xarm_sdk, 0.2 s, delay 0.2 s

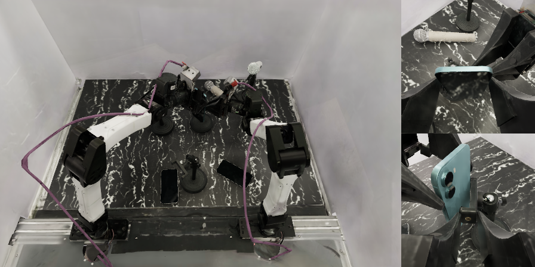R 443 -98 191, 40 91 -5, 89 -40 -20, 25. L 446 -57 234, 61 -72 -33, -74 -66 9, 71. Camera -177 -42 939, 54 -3 -84, -2 -100 2
right.set_servo_cartesian([442.8, -97.9, 190.8, -103.0, -78.1, -11.1])
right.set_gripper_position(234)
left.set_servo_cartesian([445.8, -57.4, 233.7, 165.3, -70.2, -34.5])
left.set_gripper_position(665)

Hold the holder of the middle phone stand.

right.set_servo_cartesian([441.5, -115.3, 183.9, -104.7, -75.8, -10.1])
right.set_gripper_position(0)
left.set_servo_cartesian([468.1, -19.4, 229.6, 172.4, -70.8, -37.7])
left.set_gripper_position(282)
